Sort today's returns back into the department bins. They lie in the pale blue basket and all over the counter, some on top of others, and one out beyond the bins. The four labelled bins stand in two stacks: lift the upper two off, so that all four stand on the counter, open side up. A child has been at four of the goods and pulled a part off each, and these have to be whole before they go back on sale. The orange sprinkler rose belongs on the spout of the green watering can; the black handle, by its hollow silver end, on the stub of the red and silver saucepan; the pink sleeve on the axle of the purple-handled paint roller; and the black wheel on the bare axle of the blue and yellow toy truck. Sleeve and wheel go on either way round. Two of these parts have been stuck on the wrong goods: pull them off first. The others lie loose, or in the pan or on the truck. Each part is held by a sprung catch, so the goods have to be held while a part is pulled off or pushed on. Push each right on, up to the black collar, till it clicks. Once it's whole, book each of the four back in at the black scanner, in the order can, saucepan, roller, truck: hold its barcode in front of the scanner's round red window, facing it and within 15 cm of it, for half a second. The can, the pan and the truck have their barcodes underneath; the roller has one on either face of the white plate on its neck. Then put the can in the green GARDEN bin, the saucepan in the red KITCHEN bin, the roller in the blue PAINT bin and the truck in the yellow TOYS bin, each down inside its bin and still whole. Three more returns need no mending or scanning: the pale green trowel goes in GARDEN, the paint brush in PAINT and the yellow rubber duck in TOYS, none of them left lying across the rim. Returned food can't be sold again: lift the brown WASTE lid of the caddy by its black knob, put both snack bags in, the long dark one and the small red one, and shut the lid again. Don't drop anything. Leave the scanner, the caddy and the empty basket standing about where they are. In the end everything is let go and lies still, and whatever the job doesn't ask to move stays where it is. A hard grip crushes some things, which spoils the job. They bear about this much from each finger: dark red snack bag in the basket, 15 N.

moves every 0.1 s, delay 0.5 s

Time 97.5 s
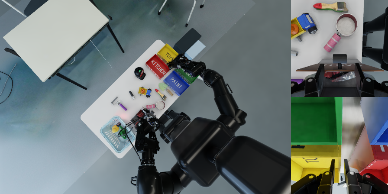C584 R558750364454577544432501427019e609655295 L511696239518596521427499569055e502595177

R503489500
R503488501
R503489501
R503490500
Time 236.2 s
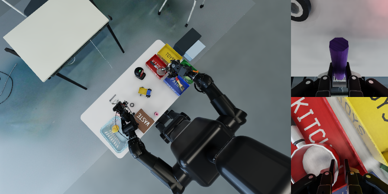C584 R549748345491596525597503524020e597662290 L440744257464587533568500573022e486660184

R499494502
R499497501
hold
hold
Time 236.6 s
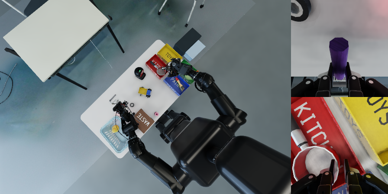C584 R549745346491596525597503524020e598660291 L440744257464587533568500573022e486660184

hold
R493494496499498507540 L512491505504502495490
R487488492498495515540 L523482510507505489490
R495492495499497511539 L516484507505504491490
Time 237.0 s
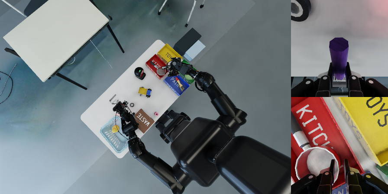C584 R549743346490596525597503525020e599659291 L440744257464587533568500573022e486660183

R500492494498498510520 L515483505506503492490
R491488486497496515509 L524480507508505488490
R496491491498498511500 L517484505506504491490
R498492488498498510500 L515484503506503492490
R491487482496496514500 L526481505508505489490
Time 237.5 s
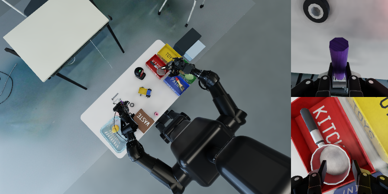C584 R544740344477595523595516528055e606659294 L446740259474588539571490570022e483658180

R496491486497497510500 L519486503507503491490
R498490485497498511500 L519486501507503491490
R491484476495497516500 L529481502509505488490
R492481472493496517500 L534476502510505486490
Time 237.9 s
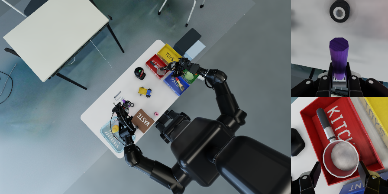C584 R540735340460590519589532532069e616658296 L453733261488587548572474564022e480654175

R493481471493496517500 L533477500510505485490
R492480470493497517500 L533477500511505485490
R492482469493497517500 L533477500511505486490
R492481468493497517500 L534477499510505486490
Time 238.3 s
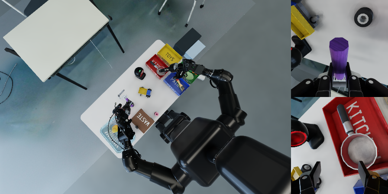C584 R536728332443581512579551534069e625658296 L463725264503581559571457556022e478653169

R493481467493497516500 L535477499510505486490
R492479466493496517500 L535477500511505486490
R491479466492496517500e511516490 L535476500511505485490
R492480466492497517500e510519488 L534476499510505485490
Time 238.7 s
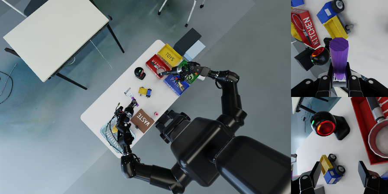C584 R531718320423564501561573532069e635659294 L477714265523568570563435542022e476653162

R491480463491497517500 L535476499510505486490
R492480462492496517500 L536476499511505486490
R491477463492496518500 L536476499511505485490
R491477463492497517500 L536476499511506485490
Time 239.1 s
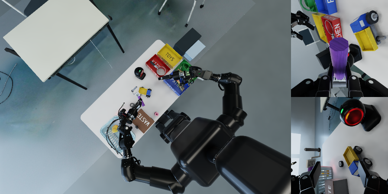C584 R527708307409542492538588527069e640662291 L491703265541550577551418526022e476655157

R491477463492497517500 L537475500511506485490e504512503
R494482470493497514500e497526483 L523486500506503491490e502507503
R496490480495498509500e498523484 L510497499501501497490
R497494487496500506500
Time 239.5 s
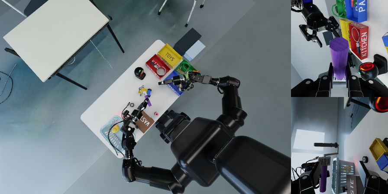C584 R523697293403516484513597518069e643669287 L504692265554528580535407509022e477658155

R498495489497500504500
R498495491498499503500
R499496492498499503500
R499496493498499503500e498511491
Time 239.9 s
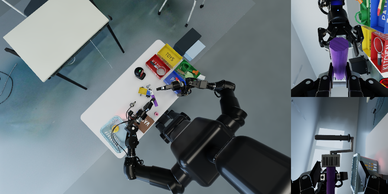C584 R520688282402493480491599510069e642676283 L515684265561510578521402496022e478662155

R499497493498500503500e499512489
R498497493498500503500
R499498494
R500499498
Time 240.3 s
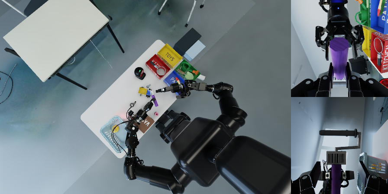C584 R519686278403487480486599506069e641680280 L515685265561510578521402496022e478662155

hold
hold
hold
R494500498
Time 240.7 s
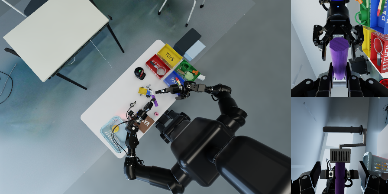C584 R519684276404483480482598505069e640683278 L515685265561510578521402496022e478662155

R487500496499499500500
R484498495
R486497495
R489497497
R494498498
R494499498
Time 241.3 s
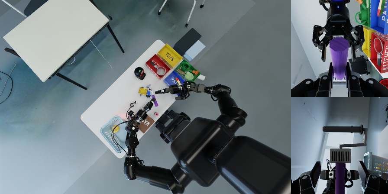C584 R518684275404483480482598504069e639684277 L515685265561510578521402496022e478662155

R493499497e493505496
R492498497e492506496
R492498498
R494500498
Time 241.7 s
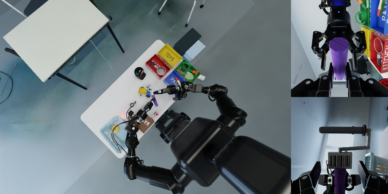C584 R513683274404482479481598504069e635685278 L515685265561510578521402496022e478662155

R496499499501500501460
R498500499501500500460
R499500499500500500460
R500499499500499500460
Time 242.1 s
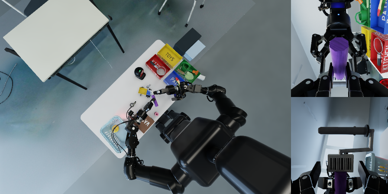C584 R510683273404483479481598503069e633687277 L515685265561510578521402496022e478662155

R500499499500499500460
R500499499500499500460
hold
hold
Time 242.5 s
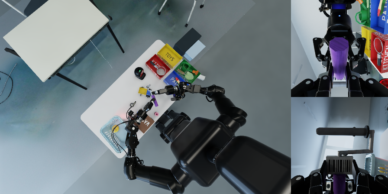C584 R509683273404482479481598504046e632687277 L515685265561510579521402496022e478662155

hold
hold
L500501500500500500522
L500501500500500500522
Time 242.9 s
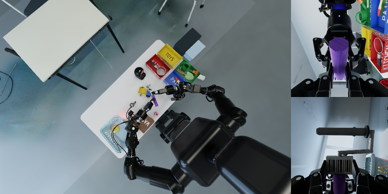C584 R509683273404483479481598504046e632687277 L515684265561510579520402496022e478662155

L500501500500500500519
hold
hold
hold
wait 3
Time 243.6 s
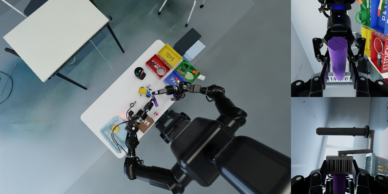C584 R509683273404482478481598504046e632687277 L515685265561510578521402496042e478662155

L491501488498500499519
L483502476496499499519
L480503475495498500512
R503505503507502498490 L489510480490496499500
R506509505515504496490 L497518484484495499500
R508512506518505495490 L502521486482495499500
R509512506518505495490 L502519489483494499500
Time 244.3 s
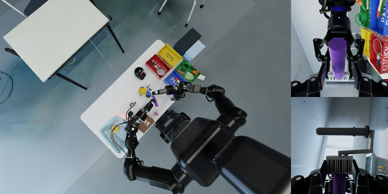C584 R509683273404482478481598504046e632687277 L514685262562510578520402498054e478661153

R509513505518505494490 L504518490483494499500
R510513505518505494490 L505518490482495499500
R510513505518504495490 L505517491483495499500
R510513505518504495490 L505517492483495499500
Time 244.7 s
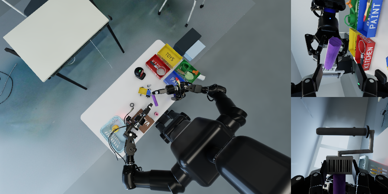C584 R510685274403488480484597518046e634685278 L510691255557523579517403516061e477656146

R509513505518505495490 L506517491483495499500
R510512505517505495490 L507516492483494500500
R510513505517504495490 L509516492483495499500
R510513505518504495490 L510516492483495499500
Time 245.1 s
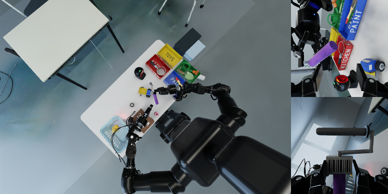C584 R513689277401500486493589544046e639682279 L512700251551542575512410542061e476652144

R510513506518505495490 L509516492483495499500
R510512505518505495490 L510515491483495499500
R510513505517505495490 L509515491483495500500e499485524
R510513505517504495490 L510515491483495500500e500482528
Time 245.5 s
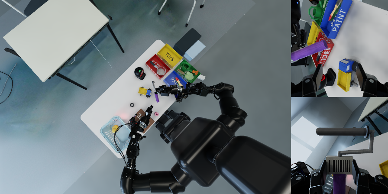C584 R516694279401508494502575566046e643680280 L513708247545560566505424565061e475649146

R511513506517504495490 L508513493483495501500
R511512506518505495490 L508514493483494500500
R511512506518505495490 L509515491483494500500
R510512505517504496490 L509516490483494501500e506487531
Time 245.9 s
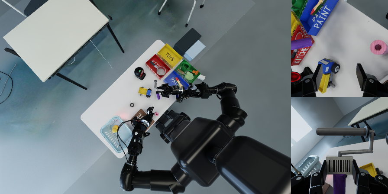C584 R520698282401515504512554583046e645678280 L516716243541574553496444583061e475648153

R510512505516504496490 L510516491484494501500e508485533
R510511504514504496490 L506512495487495502500
R507508502510502497490 L506509496490497501500
R505507501508501498490 L505509496493498500500
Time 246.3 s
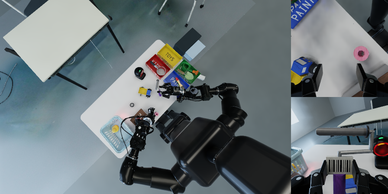C584 R524703285403519516521529593046e647677279 L519723239538586536487467593061e475644163

R504506502507502498490 L504508497495498500500e507490516
R504506501505502498490 L503507497496498500500e507486516
R503505500504501499490 L501504501497499502500
R503505500504501499490 L502504500497499501500
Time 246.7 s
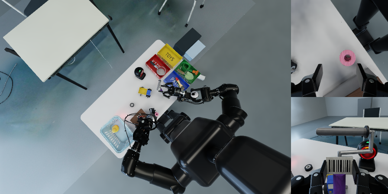C584 R527707287405519525527506596046e649677278 L522730235534592519479487597061e478641173

R504505501504501499490 L503506498497499500500
R504505501504501498490 L502506497496499500500e508491514
R503504501502501499490 L502504498e508486514
R501502499e502504494 L499499503
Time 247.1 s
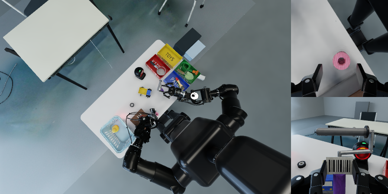C584 R528708288406518529529496596046e649678278 L524734234534593513476495597061e480639179

R501502499e502504495 L500498503
R501502499
hold
hold
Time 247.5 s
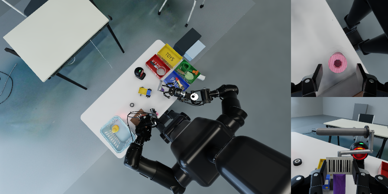C584 R529709289407517531530490595046e649678277 L525736232534594509474500596061e482638182

hold
hold
hold
L501507500
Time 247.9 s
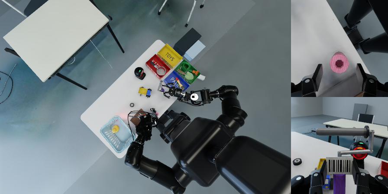C584 R530710289407517532530490595046e650679276 L525736233533594509474500597061e483636184

L502513501
L504517499
L504517499e507504511
L504515499e507500511
L502510501
L502505501501500500460
L501503499500500500460
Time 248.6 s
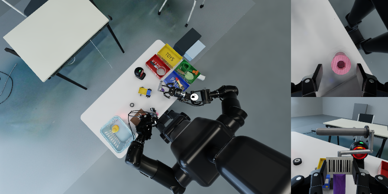C584 R530710289407518532530491595046e650679276 L525739234533594510474499597061e484637186

L501501497499500500460
L500501497499500500464
L500501497500500500464
L500501498500500500464
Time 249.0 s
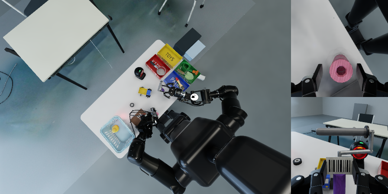C584 R530710289407518532530490595046e650679276 L526744234533594510474499597055e486639189

L500491498
L500481498
L499474502e502474499
L498473503e504472500
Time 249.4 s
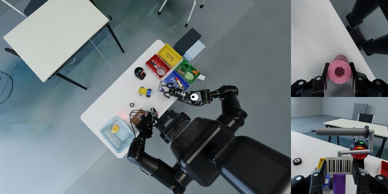C584 R530710289407518532530490595046e650679276 L526744234533594510474499597037e486639189

L497483504
L498493503
L500498501
hold
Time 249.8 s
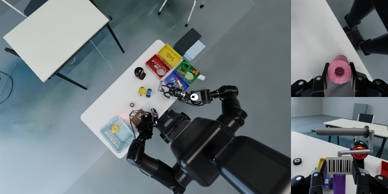C584 R530710289407518532530490595046e650679276 L527740233534594509474500596037e485636188

hold
hold
hold
L498496505507505502490
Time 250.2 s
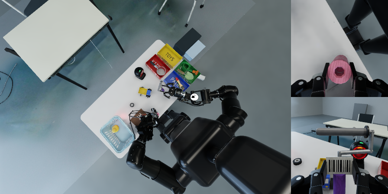C584 R530710289407518532530490595046e650679276 L526734234533594510474499597037e486630187

L496493508513509504490
L495491508515510505490
L495490509515510505490
L495489509515510506490
L494489508515510506490
L495489508515510505490
L495489508515510505490
L495489508515510506490
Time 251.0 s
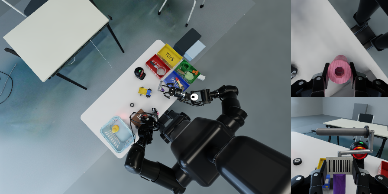C584 R530710289407518532530490595046e650679276 L525731237530593523487480597037e485627184

L495489508515509506490
L495489508515509505490
L495490507515509505490
L496490506515509506490
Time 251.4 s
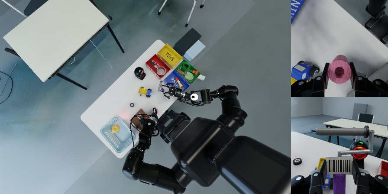C584 R530710289407518532530490595046e650679276 L523727241527588539504459591037e483624180

L496490506515509506490
L496490507515509506490
L496490506515509506490
L497490506515509506490
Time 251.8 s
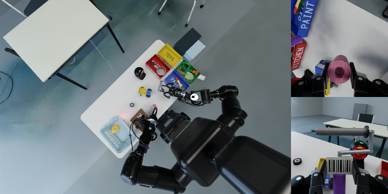C584 R530710289407518532530490595046e650679276 L522721245527580554521440577037e481623176

L496490506515509506490
L495490506515508506490
L494490506515508506490
L495490506515508507490
